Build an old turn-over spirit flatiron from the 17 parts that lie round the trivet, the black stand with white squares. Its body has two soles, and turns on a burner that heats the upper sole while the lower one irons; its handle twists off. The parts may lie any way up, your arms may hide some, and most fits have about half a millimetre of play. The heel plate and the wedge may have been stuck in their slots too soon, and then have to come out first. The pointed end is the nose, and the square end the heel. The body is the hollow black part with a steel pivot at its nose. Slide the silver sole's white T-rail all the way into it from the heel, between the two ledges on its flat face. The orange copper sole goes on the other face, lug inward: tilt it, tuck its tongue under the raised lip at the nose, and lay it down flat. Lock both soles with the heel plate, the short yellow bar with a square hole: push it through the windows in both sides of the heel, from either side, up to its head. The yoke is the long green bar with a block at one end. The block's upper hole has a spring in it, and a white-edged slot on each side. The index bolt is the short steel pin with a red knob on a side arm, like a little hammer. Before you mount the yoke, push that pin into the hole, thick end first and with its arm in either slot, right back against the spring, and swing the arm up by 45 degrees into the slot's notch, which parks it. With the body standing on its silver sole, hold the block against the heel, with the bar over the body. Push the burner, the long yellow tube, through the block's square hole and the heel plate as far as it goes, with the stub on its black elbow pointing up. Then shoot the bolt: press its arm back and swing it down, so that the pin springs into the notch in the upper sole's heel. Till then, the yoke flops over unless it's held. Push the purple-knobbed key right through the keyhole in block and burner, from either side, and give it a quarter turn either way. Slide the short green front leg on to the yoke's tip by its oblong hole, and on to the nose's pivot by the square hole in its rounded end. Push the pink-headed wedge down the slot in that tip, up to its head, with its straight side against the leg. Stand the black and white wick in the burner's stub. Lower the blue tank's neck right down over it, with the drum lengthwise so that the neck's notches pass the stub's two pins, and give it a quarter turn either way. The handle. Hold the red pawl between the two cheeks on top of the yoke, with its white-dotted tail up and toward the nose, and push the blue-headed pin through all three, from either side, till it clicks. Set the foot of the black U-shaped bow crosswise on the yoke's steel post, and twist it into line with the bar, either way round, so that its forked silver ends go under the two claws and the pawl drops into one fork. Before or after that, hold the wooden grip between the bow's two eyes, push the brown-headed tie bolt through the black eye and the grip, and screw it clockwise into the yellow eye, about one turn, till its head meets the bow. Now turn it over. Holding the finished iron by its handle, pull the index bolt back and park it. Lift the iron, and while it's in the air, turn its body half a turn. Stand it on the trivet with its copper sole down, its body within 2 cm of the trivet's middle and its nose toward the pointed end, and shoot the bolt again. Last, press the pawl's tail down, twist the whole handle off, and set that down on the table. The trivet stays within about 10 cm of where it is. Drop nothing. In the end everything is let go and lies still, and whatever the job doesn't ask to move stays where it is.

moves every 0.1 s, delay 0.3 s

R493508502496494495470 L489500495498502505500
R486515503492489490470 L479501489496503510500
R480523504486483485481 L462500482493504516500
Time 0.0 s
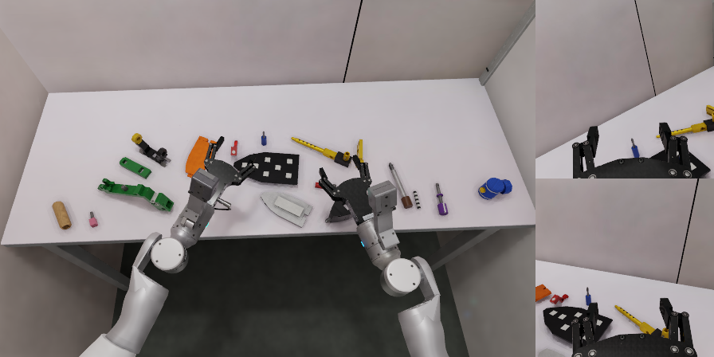C562 R539674352466498594594491534073e584676213 L485667359546494588588519456072e418674226

R473530504480479482500 L454500475490505519500
R473530503477480481500 L447497473489504521500
R473529501475481482500 L448497471487503521500
R475528497473483481500 L451496471487500519500
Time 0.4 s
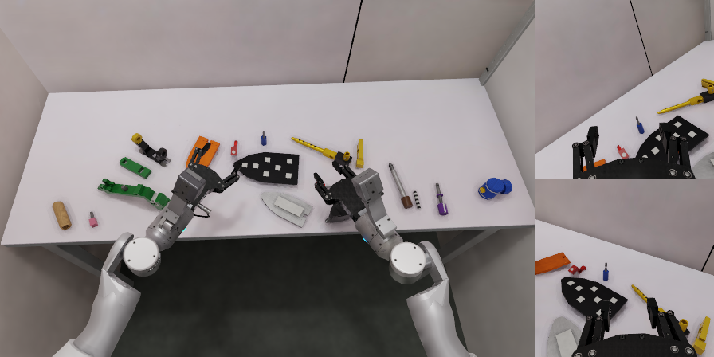C562 R531684353449522583583485554043e590672222 L475669353551510586581529449072e406668223

R478528495473486480500 L454496472488499517500
R479524491475490478500 L462498476489498514500
R481523489477492475500 L467498481491497511500
R484517490483493476500 L479498485493498507500
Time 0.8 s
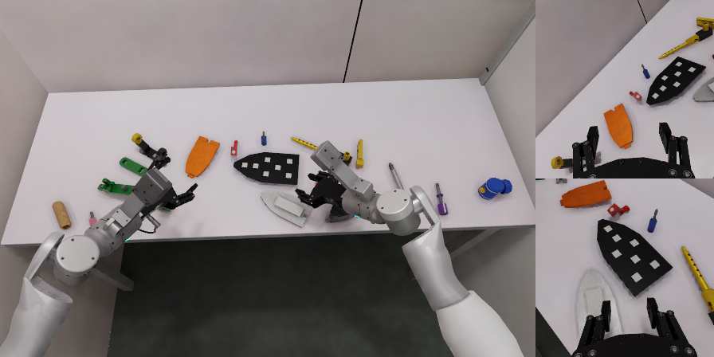C562 R520699351443565550561494579043e592662246 L454669342546540579570539440072e388653218

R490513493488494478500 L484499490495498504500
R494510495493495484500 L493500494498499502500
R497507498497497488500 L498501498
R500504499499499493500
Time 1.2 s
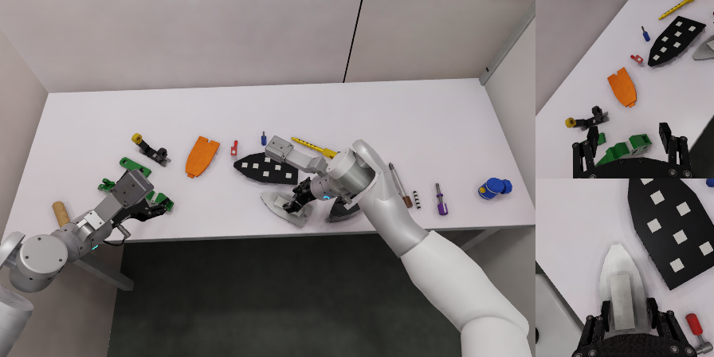C562 R513708345465592519551501586043e582649268 L442668335536555575566541437072e380643215

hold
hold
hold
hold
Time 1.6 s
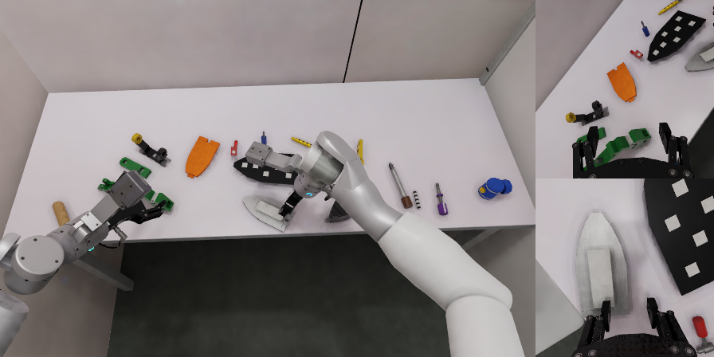C562 R512710344478597514548499588043e576643274 L441668334535557574566541437072e380641214

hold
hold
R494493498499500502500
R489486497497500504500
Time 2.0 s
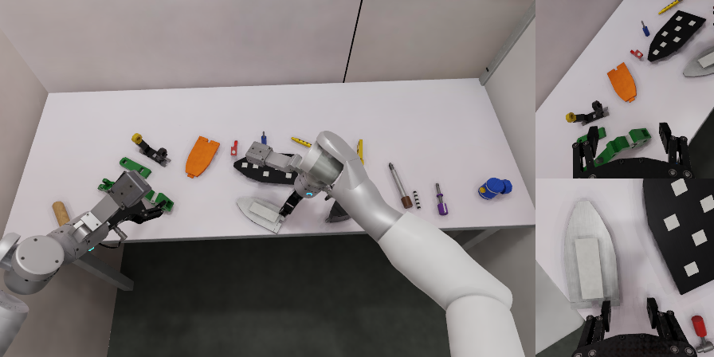C562 R512711344478597514548498588043e576643274 L441668334535557574566541437072e380641214

R486485497498499504500
R488488499
R487492496
R487493496
R490495497502499496500
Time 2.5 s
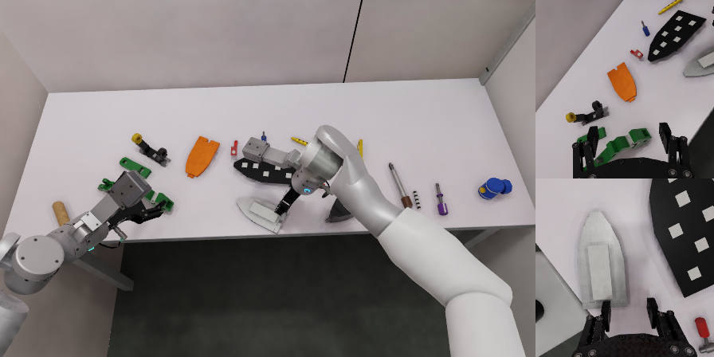C562 R508707343474596511548503588043e575640276 L441668334535557574566541437072e380641214

R487496496502498496500
R486497495501499497500
R487498495501500497500
R494498498
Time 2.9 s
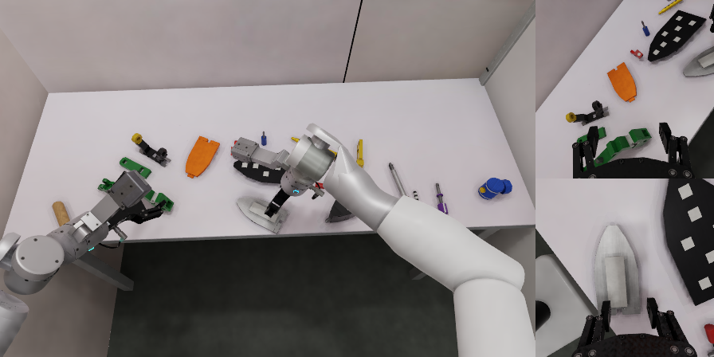C562 R502704341475596511548503588043e575632280 L441668334535557574566541437072e380641214

hold
hold
hold
hold
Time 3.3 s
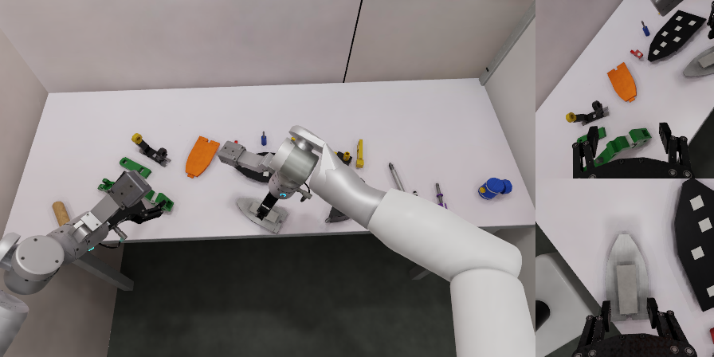C562 R498703339478597512547500588043e572627282 L441668334535557574566541437072e380641214

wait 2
R498509501
R496518502
R496523502
R496522501
R496518501e493498502
R496515500e493495502
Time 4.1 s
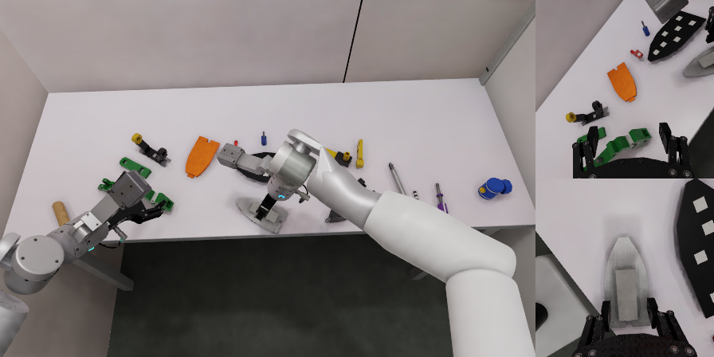C562 R497707340478597512547500588043e570628282 L441668334535557574566541437072e380641214

R501507503501500499460
R501502502501500500460
R499501500500500500472
R500501500500500500475
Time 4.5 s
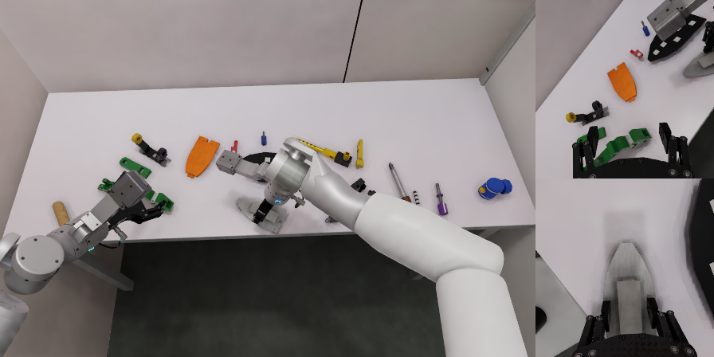C562 R496714340478597512547500588036e567628282 L441668334535557574566541437072e380641214

R500501500500500500475
R500501500500500500475
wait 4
R500491500
R500482500
R498478502
R497480502
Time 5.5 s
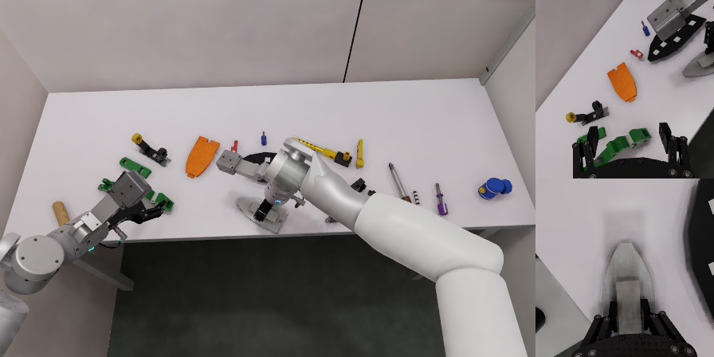C562 R496714340478597512547500588026e567628283 L441668334535557574566541437072e380641214

R498488501e503487502
R499494501e502490502
R502497502
R500497500
